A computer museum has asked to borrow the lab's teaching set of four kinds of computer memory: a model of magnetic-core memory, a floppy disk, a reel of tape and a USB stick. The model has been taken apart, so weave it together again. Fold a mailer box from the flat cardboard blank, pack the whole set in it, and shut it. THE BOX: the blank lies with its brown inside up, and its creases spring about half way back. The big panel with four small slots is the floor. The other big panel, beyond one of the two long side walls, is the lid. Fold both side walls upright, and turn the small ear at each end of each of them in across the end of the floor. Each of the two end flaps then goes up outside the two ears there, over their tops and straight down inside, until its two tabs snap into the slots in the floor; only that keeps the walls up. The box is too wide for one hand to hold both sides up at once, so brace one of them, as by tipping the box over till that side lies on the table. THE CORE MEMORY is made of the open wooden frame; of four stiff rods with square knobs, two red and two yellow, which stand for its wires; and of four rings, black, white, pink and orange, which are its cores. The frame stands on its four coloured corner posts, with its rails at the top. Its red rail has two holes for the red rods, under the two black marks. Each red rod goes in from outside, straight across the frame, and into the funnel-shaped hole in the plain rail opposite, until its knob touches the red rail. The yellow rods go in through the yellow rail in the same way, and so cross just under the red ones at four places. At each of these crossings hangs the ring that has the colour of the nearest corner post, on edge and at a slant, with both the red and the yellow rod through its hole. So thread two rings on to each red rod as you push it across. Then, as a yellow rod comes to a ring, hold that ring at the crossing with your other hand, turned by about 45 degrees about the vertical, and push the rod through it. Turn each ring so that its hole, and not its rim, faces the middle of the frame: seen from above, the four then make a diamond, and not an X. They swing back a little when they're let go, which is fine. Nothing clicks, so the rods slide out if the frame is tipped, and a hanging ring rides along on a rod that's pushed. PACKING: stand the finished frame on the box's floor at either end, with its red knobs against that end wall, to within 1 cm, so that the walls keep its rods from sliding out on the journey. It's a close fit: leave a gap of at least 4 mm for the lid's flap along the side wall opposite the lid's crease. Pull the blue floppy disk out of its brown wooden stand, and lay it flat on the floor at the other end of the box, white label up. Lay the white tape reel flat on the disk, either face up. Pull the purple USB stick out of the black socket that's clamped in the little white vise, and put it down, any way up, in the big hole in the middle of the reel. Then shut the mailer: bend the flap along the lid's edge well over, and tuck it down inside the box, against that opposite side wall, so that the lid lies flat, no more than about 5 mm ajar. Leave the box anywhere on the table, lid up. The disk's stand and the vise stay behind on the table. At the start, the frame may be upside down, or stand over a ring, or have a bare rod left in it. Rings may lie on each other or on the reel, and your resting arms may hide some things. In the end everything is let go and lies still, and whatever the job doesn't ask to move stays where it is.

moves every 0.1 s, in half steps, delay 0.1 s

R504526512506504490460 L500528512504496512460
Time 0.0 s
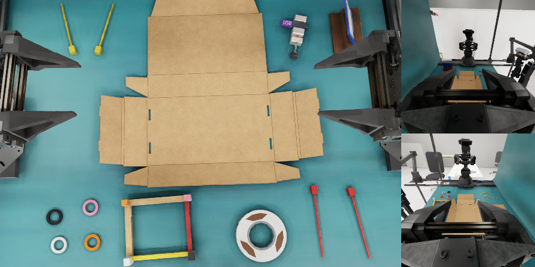C578 R544625289401511498498499600065 L460616286600495500500497400064

R508552524513510480460 L499558523510492525460
R507550526511510479460 L498556525508490524460
R508554531511510476468 L498560529508490529468
R508560531511510471481 L498574532509490534481
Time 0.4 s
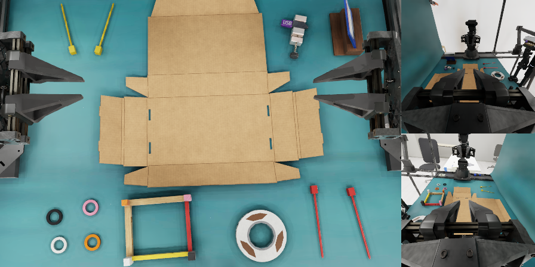C578 R544631291402519501500493600020 L460622289600504503503501400020

R508552529511510476500 L499564528508490529500
R510554530509508475500 L500568531508492531500
R511560531509508470500 L500574531508492536500
R509550527507508474500 L500562526507494530500
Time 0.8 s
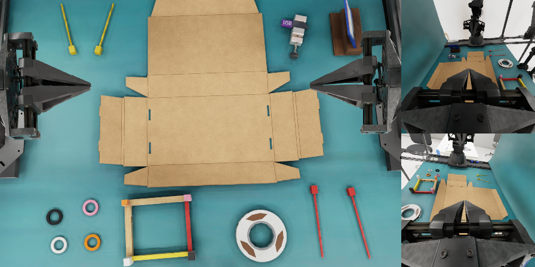C578 R546641296407535508503485599000 L459634293597524510508508401000

R510552530505506473500 L499562528506494532500
R511558531506506468500 L500570531505494537500
R507542526505504477500 L500550526503496528500
R506540528502504475500 L502548527501496529500
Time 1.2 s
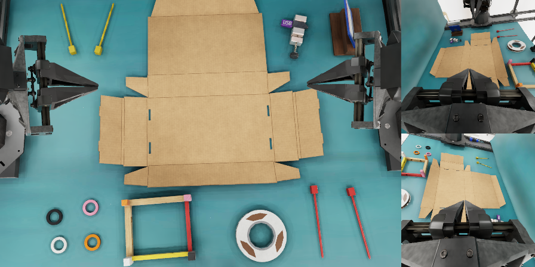C578 R548652301415552512502480598000 L458647298589543514509514401000

R504546531500504469500 L502552530500496533500
R502530527498506477500 L503538525497496524500
R501528529495506478500 L504540527493496526500
R502540530496504473500 L506550532491496532500
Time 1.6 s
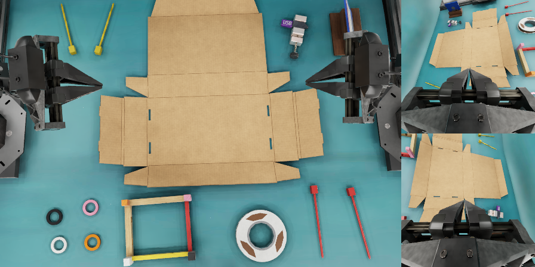C578 R551662304426566514499479598000 L457657301579559516507517402000

R505552537491504466500 L504564535487494539500
R506554539489504465500 L502568537486494541500
R502550537485504467500 L505564534486496536500
R503544533486504474500 L504554531487498532500
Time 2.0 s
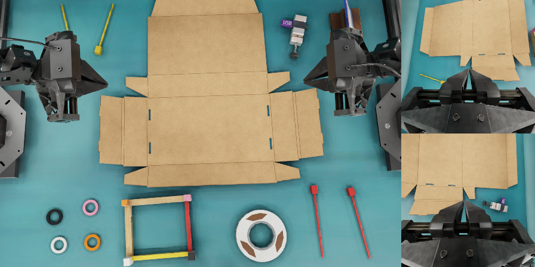C578 R553673309443582510495484599000 L456670306561578512504512401000

R502534527487504480500 L504542527488498526500
R495514518492504490500 L507520519494498513500
R495510516493502493500 L508514517495500508500
R494508517494500494500 L508514517493500507500
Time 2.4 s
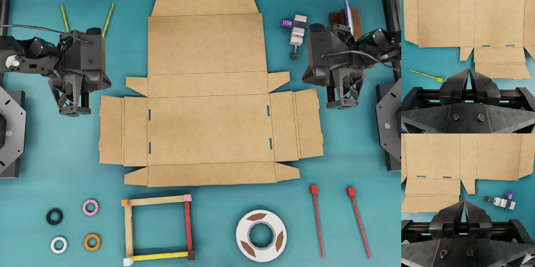C578 R554680312455589504494492600000 L456678309548587507503506400000

R497510519494502494500 L507514519493498507500
R496506517495502497500 L506510516494496506500
R496504514495502497500 L508506514497498505500
R493502515495502497500 L508506514497500505500
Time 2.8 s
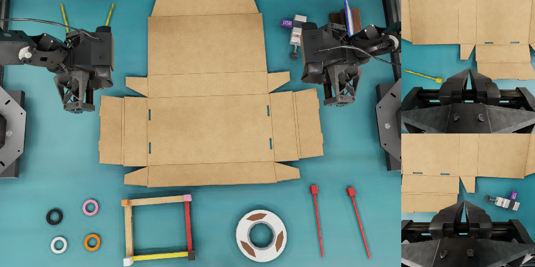C578 R555683314460592500493497600000 L455682311543590503503502400000

R493504515495502497500 L508506514497500505500
R495502516497502498500 L508506514495498504500
R494500513 L507502511
R492494512 L508496510
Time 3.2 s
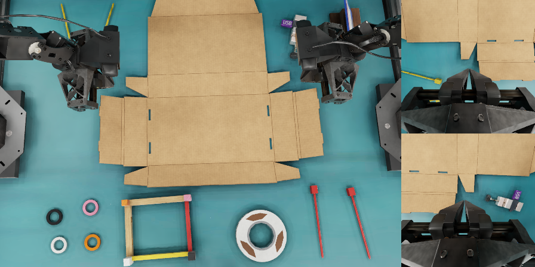C578 R555686315463593497494500600000 L455685312538592500503499400000

R492492509 L509490508
R492490509 L509490508
R495490508 L509488508
R492488509 L509488508
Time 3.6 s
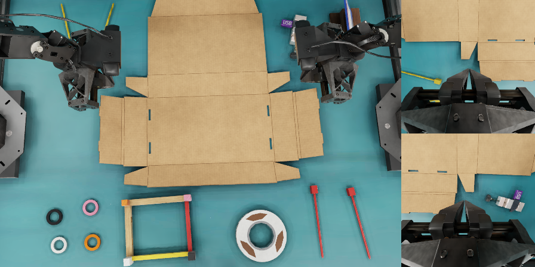C578 R555686315464593497494501600000 L455686312538592500503498400000

R494490506 L506492506
R495492504 L504494505
R496494502 L503496502
R499496502
